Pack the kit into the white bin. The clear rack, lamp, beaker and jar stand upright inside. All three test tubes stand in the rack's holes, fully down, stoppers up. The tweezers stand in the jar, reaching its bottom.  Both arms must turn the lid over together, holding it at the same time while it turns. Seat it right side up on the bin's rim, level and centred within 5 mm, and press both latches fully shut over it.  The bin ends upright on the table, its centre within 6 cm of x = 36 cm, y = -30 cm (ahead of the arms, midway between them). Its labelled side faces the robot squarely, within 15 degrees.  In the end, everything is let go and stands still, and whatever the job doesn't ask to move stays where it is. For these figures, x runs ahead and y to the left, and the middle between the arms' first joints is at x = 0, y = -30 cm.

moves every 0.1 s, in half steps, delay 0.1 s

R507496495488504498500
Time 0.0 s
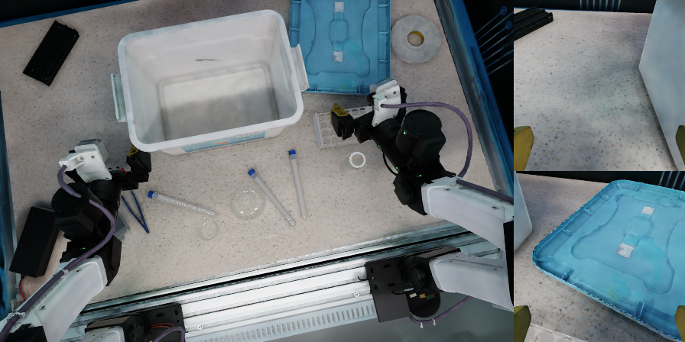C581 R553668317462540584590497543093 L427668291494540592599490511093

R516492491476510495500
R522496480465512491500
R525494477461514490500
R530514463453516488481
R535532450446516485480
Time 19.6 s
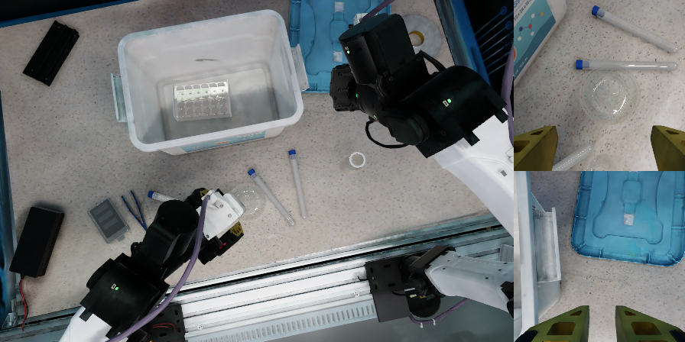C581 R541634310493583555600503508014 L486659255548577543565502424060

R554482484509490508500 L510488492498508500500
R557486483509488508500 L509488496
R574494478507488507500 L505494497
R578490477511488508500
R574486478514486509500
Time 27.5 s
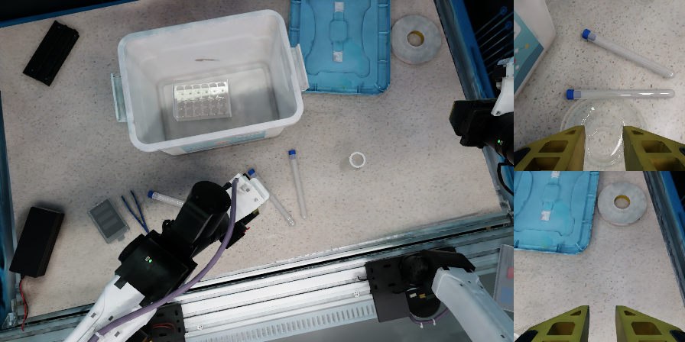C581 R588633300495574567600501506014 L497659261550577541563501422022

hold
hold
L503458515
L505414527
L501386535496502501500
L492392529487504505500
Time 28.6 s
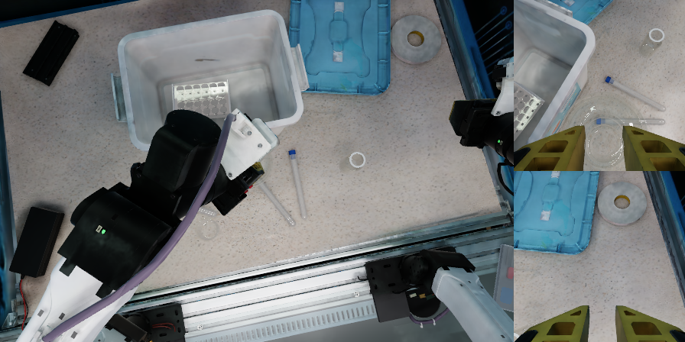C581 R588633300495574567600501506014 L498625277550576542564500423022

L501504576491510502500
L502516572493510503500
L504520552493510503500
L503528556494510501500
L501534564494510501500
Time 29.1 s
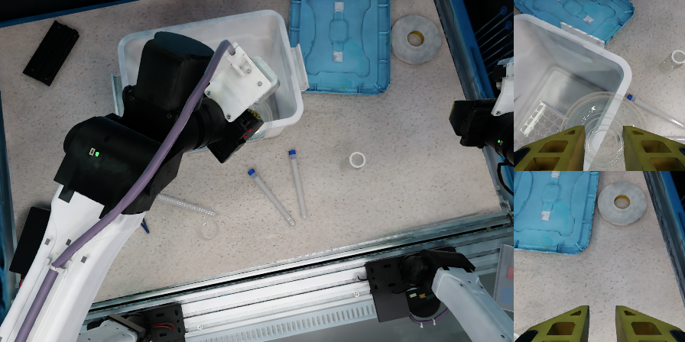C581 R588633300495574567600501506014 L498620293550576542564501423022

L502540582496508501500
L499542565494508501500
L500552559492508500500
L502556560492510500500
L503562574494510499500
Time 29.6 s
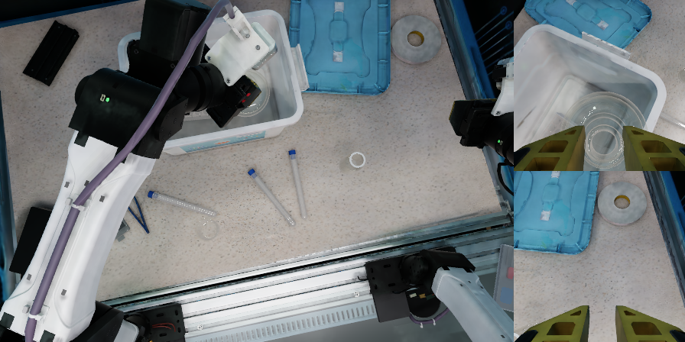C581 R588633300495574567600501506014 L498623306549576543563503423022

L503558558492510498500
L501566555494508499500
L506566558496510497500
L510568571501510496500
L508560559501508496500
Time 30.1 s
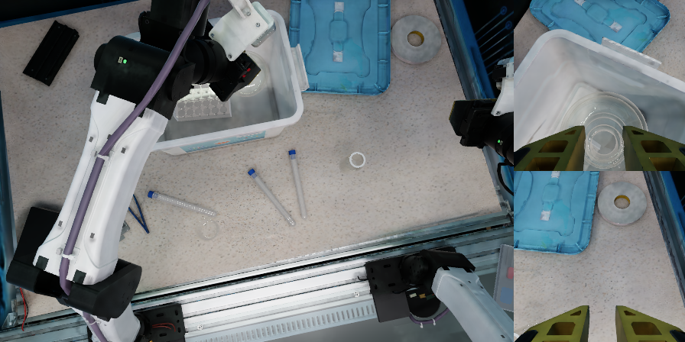C581 R588633300495574567600501506014 L498630318549576542563503422022

L508568559503508496500
L512568564507508495500
L515562568511510494500
L512580564507508493500
L505592554505508495500
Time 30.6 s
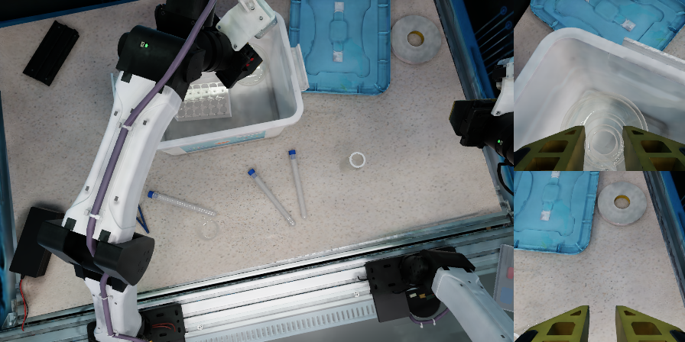C581 R588633300495574567600501506014 L498641327549576542562504422022

L506576542503508495500
L505584527499508496500
L504590519496508497500
L503592513495508497500
L504586511496508497500
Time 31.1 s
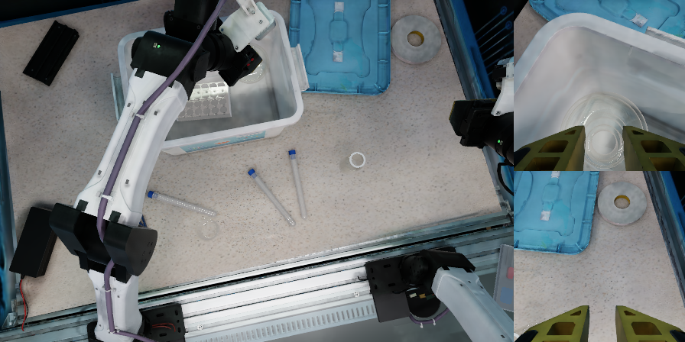C581 R588633300495574567600501506014 L499650331549576543561504421022

L503582513499508496500
L503582513499506496500
L502566511499506496500
L502560511499506496500
L502558511499506496500
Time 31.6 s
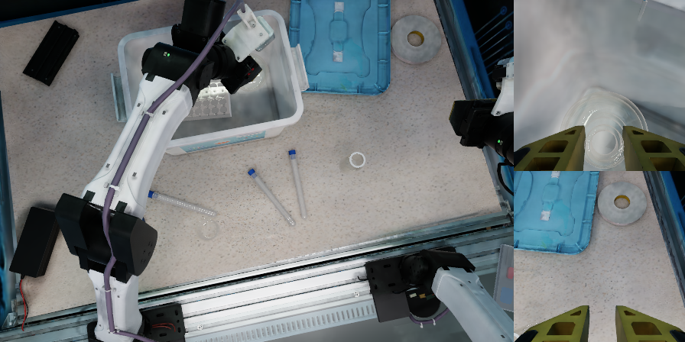C581 R588633300495574567600501506014 L499658331549577541561504421022

L501564506497506495500
L501564504497506495500
L500562502495506497500
L500558502496506497500
L500558502496506497500
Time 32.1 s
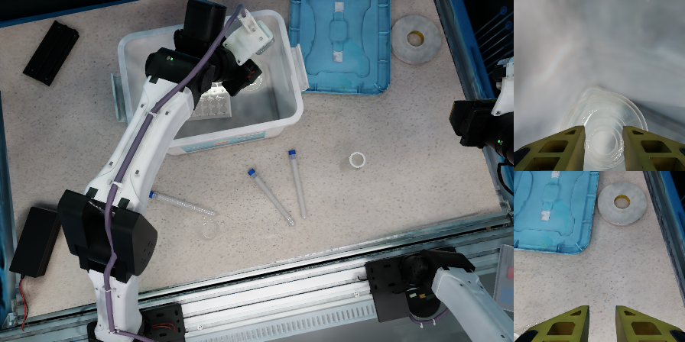C581 R588633300495574567600501506014 L499661332549577542561504421022

L500564500495506497500
L500558500495506497500
L500552502495506497500
L500550502495506497500
L500550502495506497500
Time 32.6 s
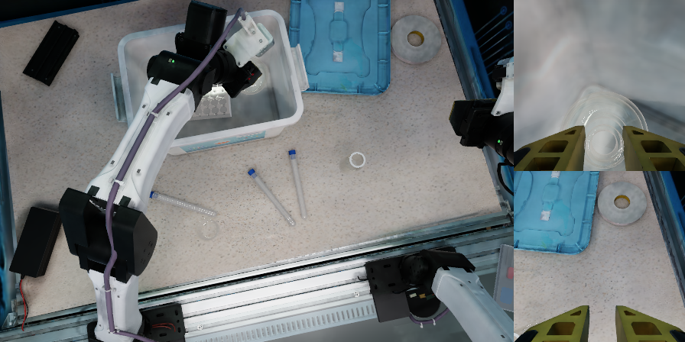C581 R588633300495574567600501506014 L499663331549577542561504421022

L500550502495506497500
L500550502495506497500
L498546500495506497500
L498532498
L502510498
L504498499
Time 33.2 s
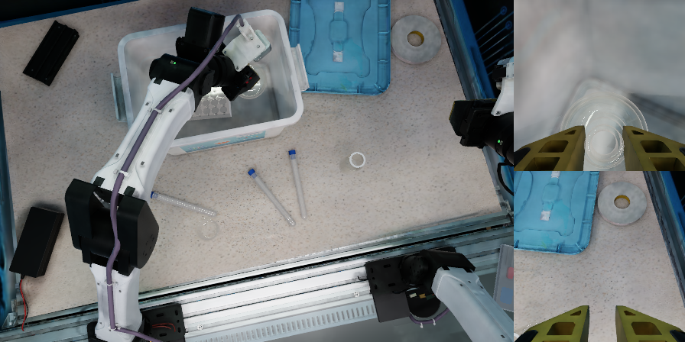C581 R588633300495574567600501506014 L498670332551577539559501420022

L505500497
L505500497
hold
hold
hold
L500498500500500500523
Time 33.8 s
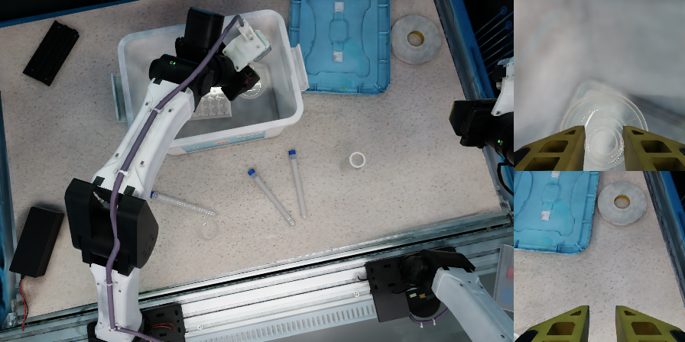C581 R588633300495574567600501506014 L498670332552577538559501419022

L500498500500500500523
L500500500500498502514
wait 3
R473506494498496500500 L489490494
R444512486498494500500 L482480488
R418516481498492502500 L475470483
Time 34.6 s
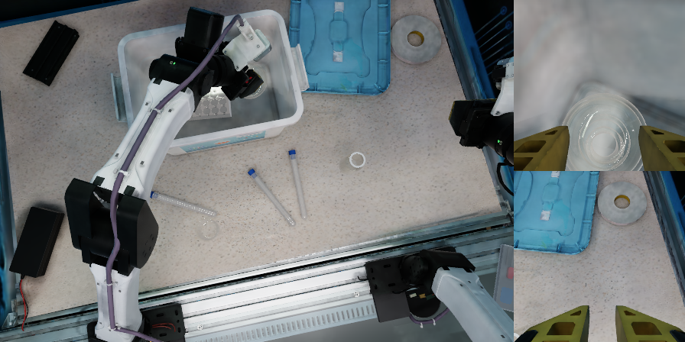C581 R585634299494574567600501509014 L498670332552576538559501419044

R440512484 L479468482
R448512485500504500500 L469440480
R446514483500506498500 L460418476504496501500
R433516480 L453408470504494501500
R434514483502506498500 L442402466502484500500
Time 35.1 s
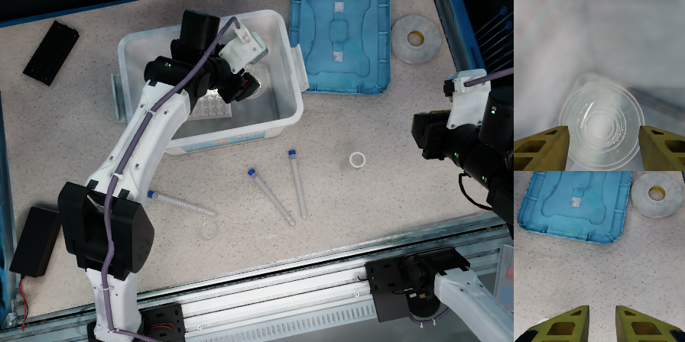C581 R571637295489576565599501516014 L495668330551577538559500420044

R437512487505510497500 L434404462500476502500
R435514489507510497500 L427410457495470505500
R458510498506512499500 L439434467495474505500
R457514501504510501500 L434442464493472503500
R445514501504506501500 L427452457491468502500
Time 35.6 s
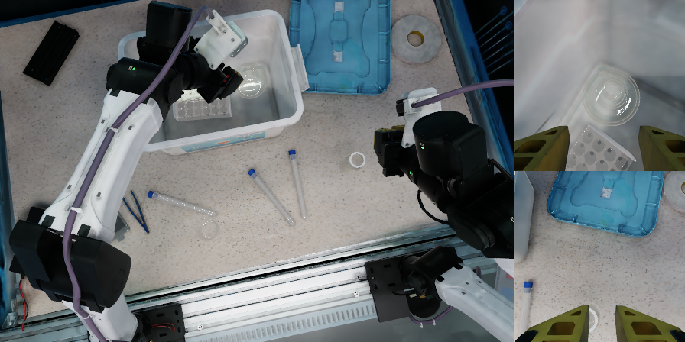C581 R558640290489576564598499518014 L487653326547576545567502426044

R422516494504500503500 L417448448489466502500
R435512497 L431446459493470503500
R439510498504504503500 L429442459498470502500
R433508497505504503500 L424452452498468502500
R415510489505500503500 L413458444495466503500
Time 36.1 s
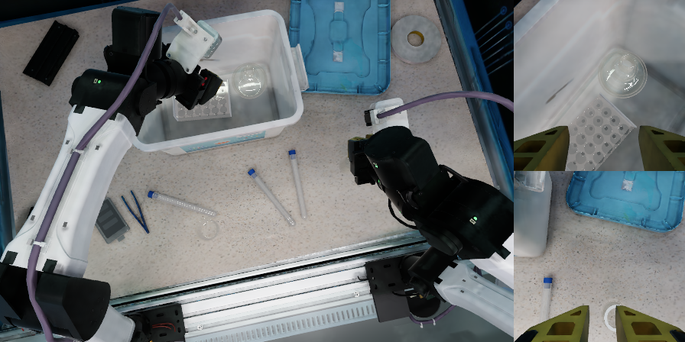C581 R545645286487577562598499522014 L475647319540578549578499438044

R431500496507500506500 L426458461498470502500
R431494498507502507500 L426456461500470502500
R423488497509502508500 L424462450498468502500
R406492491507500507500 L414466440497466504500
R424492495507500507500 L428464453499470504500
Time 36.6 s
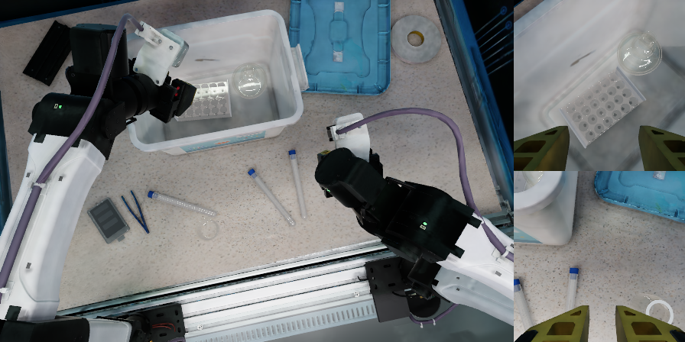C581 R533649281485578560596498527014 L464643313532578553586499449044

R427492495507502507505 L428462451500470502500
R422494490507502507505 L430468445500468502500
R406498483507498506500 L420474433498464502500
R423496488507500506500 L433472446497470504500
R426498491507502506500 L434472444500470502500
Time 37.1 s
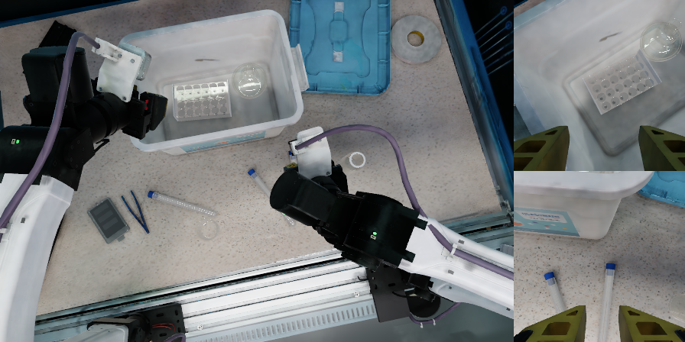C581 R519652276482579558595499531018 L452638305524578558593499464044

R420496490507502506500 L433478437500470502500
R404502482505498505500 L423482425498466502500
R423502488505498505500 L436478442500470502500
R425502489505500505500 L439480441502470502500
R421502486507500506500 L436490434500470502500
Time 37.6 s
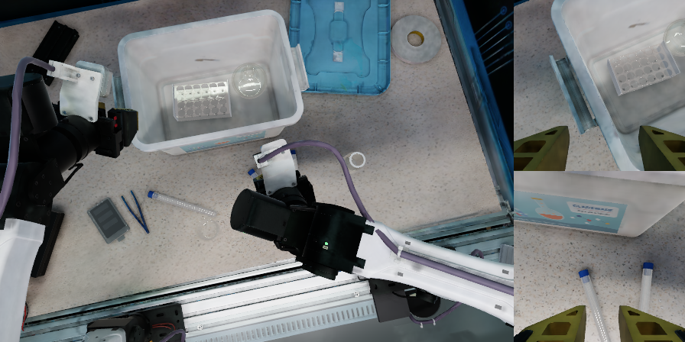C581 R506654272480579557594500534018 L441635297515577562598499478044

R402504480507498504500 L426494424500466502500
R424506484505498503500 L439486441502470502500
R425508487505498503506 L441488439502470502500
R424508484507498504506 L439494437502470502500
R404510479507496504500 L426500424500464502500
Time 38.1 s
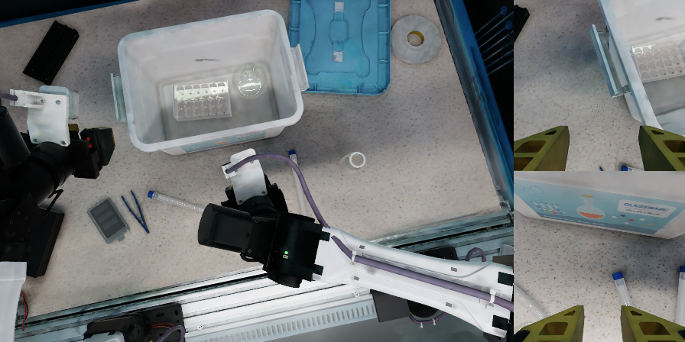C581 R492656268476579557593501537024 L429634287505576565600498494044

R424510481506496501500 L441494439501472504500
R426512481505498503500 L443492439501472504500
R424512481507498504500 L442496435499470504500
R407516475507496504500 L428502422500464502500
R427518477506496501500 L446500436500470502500
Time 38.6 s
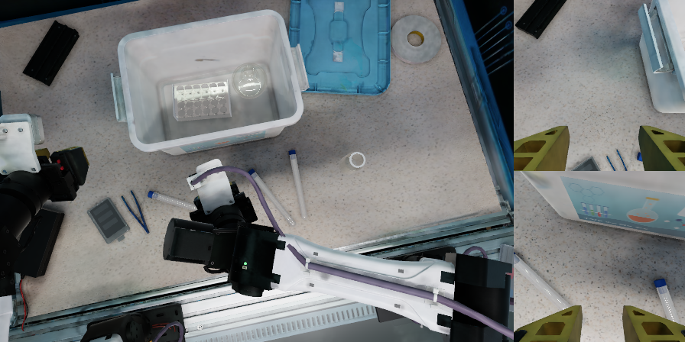C581 R478658264473578556591503541024 L419633278495574567600499509044

R431522476506496499500 L448500434498470502500
R429524475507496497500 L447502430498468502500
R417528469507494497500 L435506417496464501500
R420544459506492489500 L454504434496472501500
R433556458506492483500 L478502457496482501500
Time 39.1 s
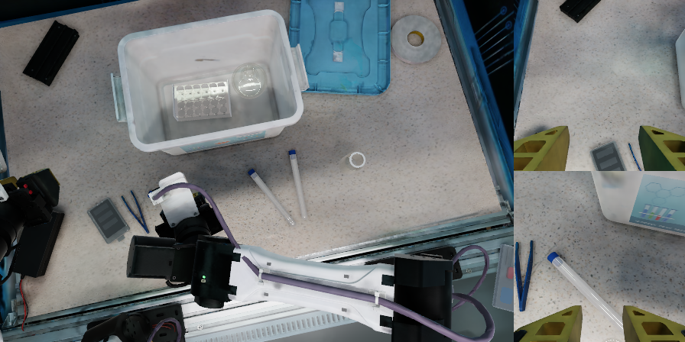C581 R463661259467577555589505546024 L407633268482573566596499527044

R444558462506494479500 L495504474496492501500
R446560465506494479500 L498506477496492501500
R449558467507494477500 L498506477496492501500
R453556470506494479500 L500504478496494501500
R474550476506496479500 L498502481498494502500
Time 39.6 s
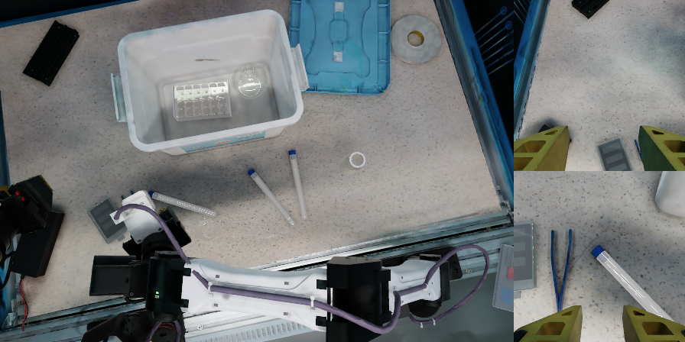C581 R447669252468578553586501551024 L405633265479574565595500531044

R485536483505498485500 L498500487
R486522487506498491500 L499502494
R484516491505498495500
R482516488507498497500
R484522489505498497500
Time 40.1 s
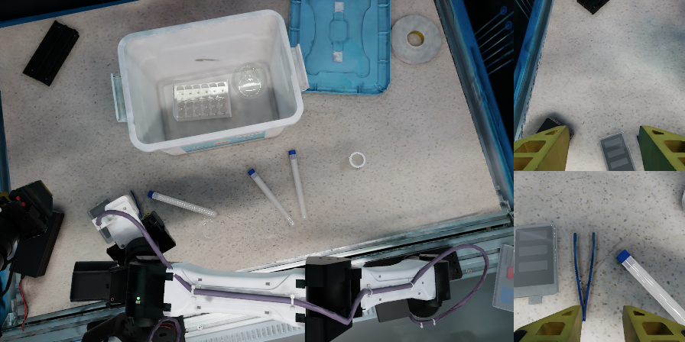C581 R440668250466578553586502552024 L405633263477574563594501533044

R486528487505498495500
R488528487505498495500
R486528487505498495500
R489526485505498495500
R491528486505498495500
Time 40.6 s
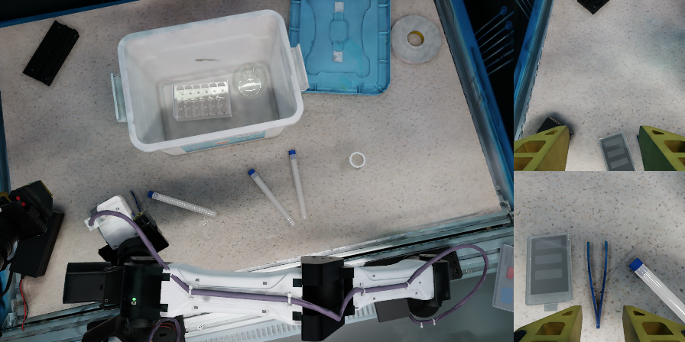C581 R437668250463577553585505552024 L405633263477574563594501533044

R498532487506498491500
R502534488506498491500
R502534488506498491500
R504534489506498489500
R502534488506498489500
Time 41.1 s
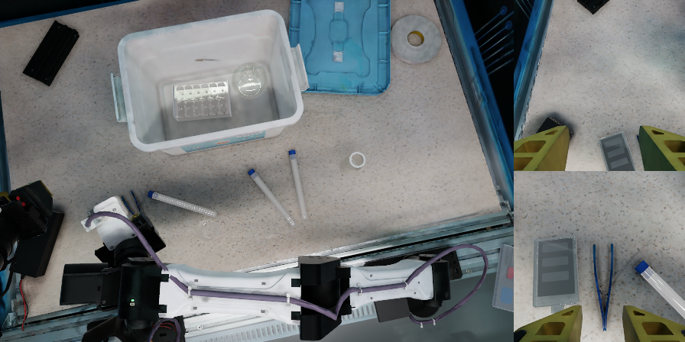C581 R436667250462576553585506552024 L405633263477574563594501533044

R504530491504498491500
R505520495504500493500
R505504503
R503498507
R499496504
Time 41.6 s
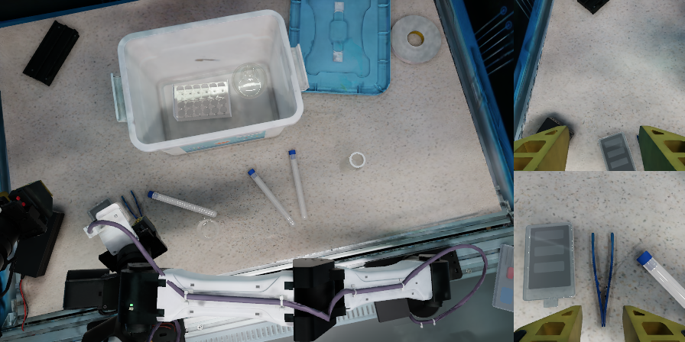C581 R436672248465577554585501553024 L405633263477574563594501533044

R499498504
hold
hold
hold
R500520500
R500540500
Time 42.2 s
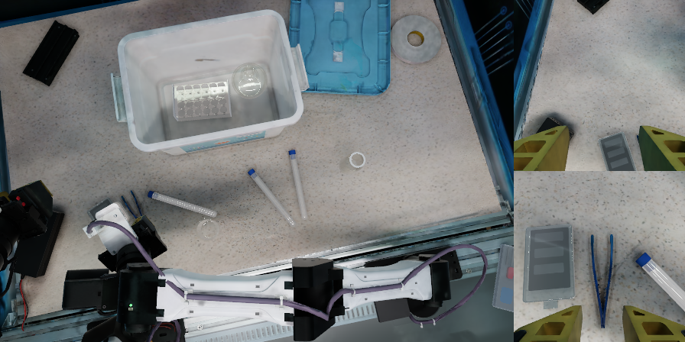C581 R436671248465576554585501553024 L405633263477574563594501533044

R498556500
R490546500499500506500
R480516500500500512500
R478510500499500514500
R482514500500500512500
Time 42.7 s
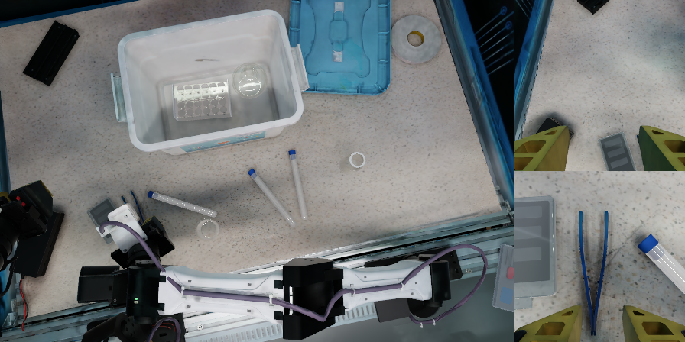C581 R438682248469578554585498553024 L405633263477574563594501533044

R488522500498500508500
R488516500498498508500
R488510500500498508500
R492514498
R492510498
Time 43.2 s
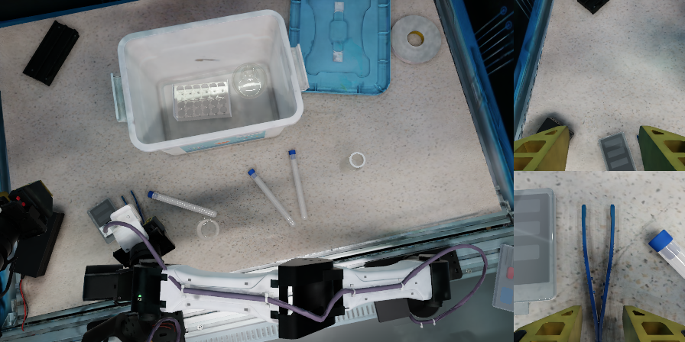C581 R437686248467577554585499553024 L405633263477574563594501533044

R492508500499500506500
R492504500
R492500498
R492502498
R492502498
R492502500
R494502501
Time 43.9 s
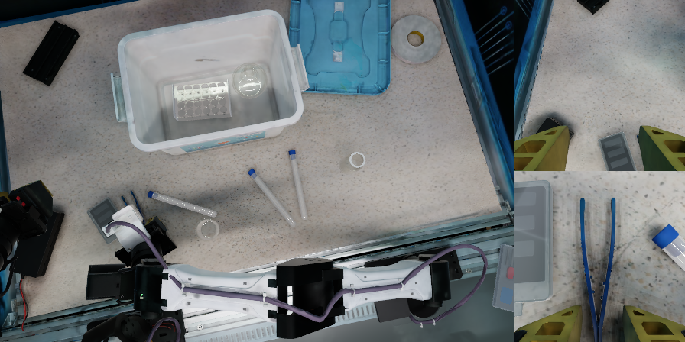C581 R437688248467577554585499553024 L405633263477574563594501533044

R494502499
R498504498
hold
hold
hold
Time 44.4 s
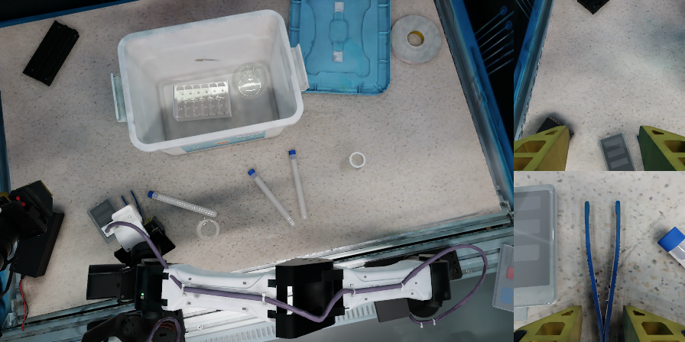C581 R436688248465576555585501553024 L405633263477574563594501533044

hold
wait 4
R503502496498500498494
R503500496498500498494
R502500498498500498488
R502500498498498498490
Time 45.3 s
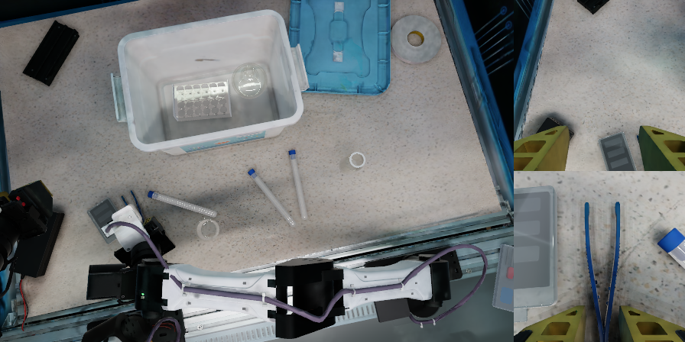C581 R436688248465576555585501553017 L405633263477574563594501533044

R500500498498498500492
R498498498498498500494
R498500498498500500495
R498500498498500500495
hold
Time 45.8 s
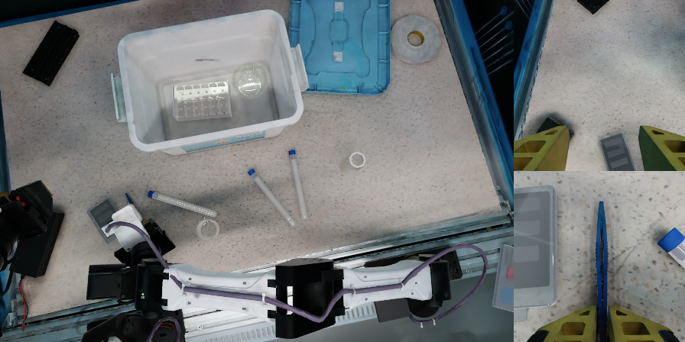C581 R436688248465576555585501553005 L405633263477574563594501533044

hold
R500476498500500500504
R500454498
R510438500496504497500
R517424506492508498500
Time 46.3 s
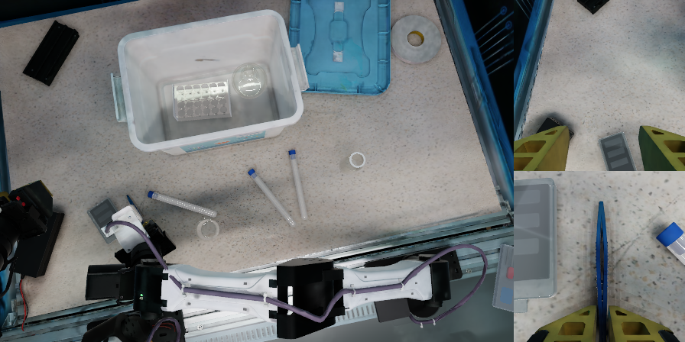C581 R437687247467579552584499554005 L405633263477574563594501533044

R525422505482518500500
R538434506471528500500
R538428516468536508500
R537436528467542512500
R541444537467542512500
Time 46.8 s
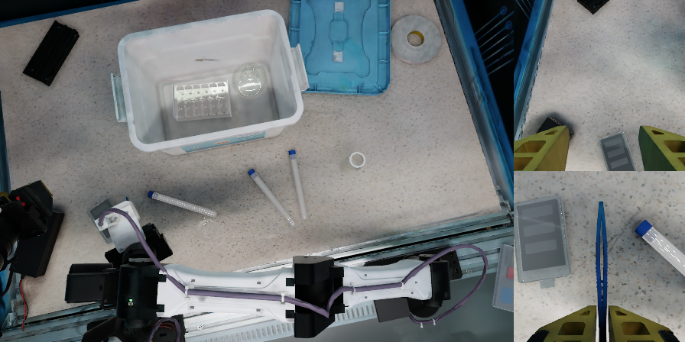C581 R440674245471586542589509545005 L405633263477574563594501533044

R537428538466544518500
R542410543467544524500
R547386548468544528500
R557376552469544532500
R552380555470544537500
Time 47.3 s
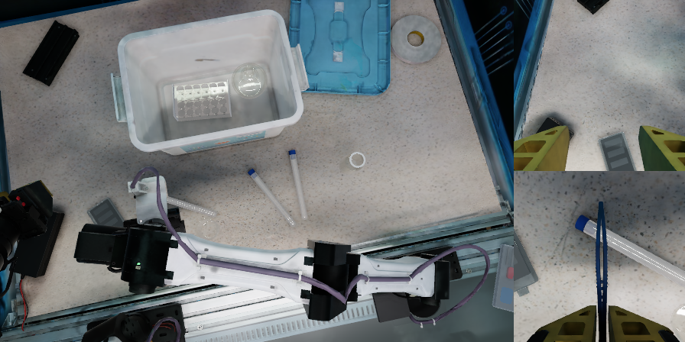C581 R452669252479594526597517517005 L405633263477574563594501533044

R558408548473540533500
R555428542475536534500
R545442532480530531500
R544446525481526531500
R544446523483526531500
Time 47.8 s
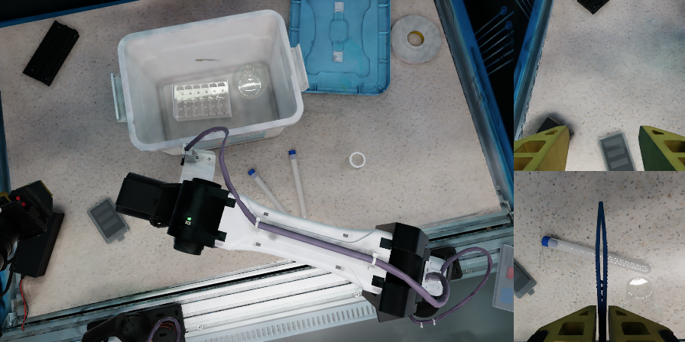C581 R469659259476596512596525490005 L405633263477574563594501533044

R552448523484526527500
R556448524486526528500
R558450524486526528500
R565458521485526525500
R564456525483528525500
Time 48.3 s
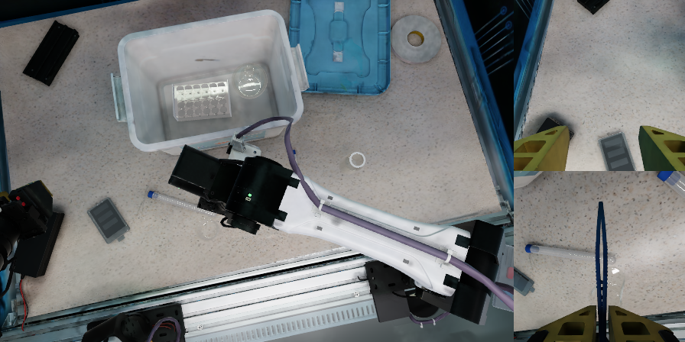C581 R485656261472596502592528471005 L405633263477574563594501533044

R563456529482528527500
R554460527487524526500
R556462526487524524500
R558462524485522522500
R558466524486522520500
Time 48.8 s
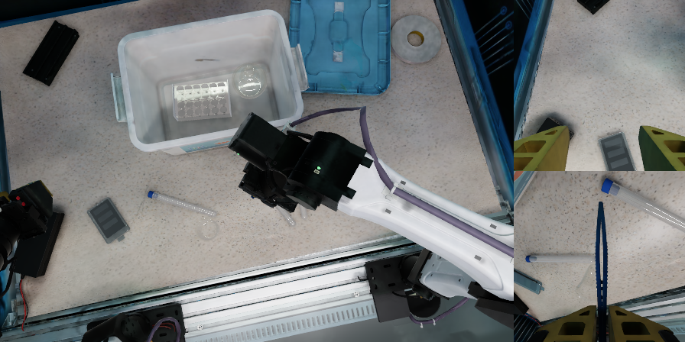C581 R502652265464593493582528450005 L405633263477574563594501533044

R567466524484522519500
R573468521482522517500
R580470518481522514500
R582470517481522514500
R583472515481520514500
